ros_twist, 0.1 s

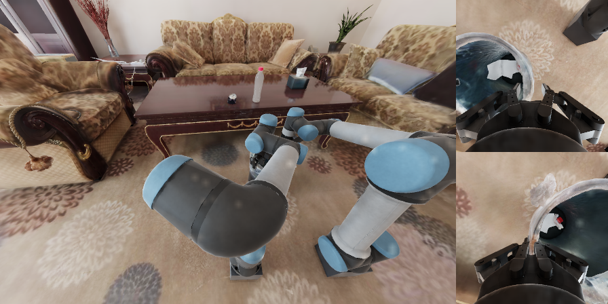R 515 -31 338, 0 0 -100, -58 82 0, 5. L 386 151 368, 0 0 -100, -58 82 0, 51. Camera -164 346 972, 74 -3 -68, -3 -100 1

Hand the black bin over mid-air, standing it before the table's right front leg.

right_twist: {linear: {x: 0.000, y: 0.000, z: 0.000}, angular: {x: 0.00, y: 0.00, z: 0.00}}
right_gripper: {position: 0.000}
left_twist: {linear: {x: -0.017, y: 0.117, z: 0.102}, angular: {x: 0.00, y: 0.00, z: 0.00}}
left_gripper: {position: 0.051}
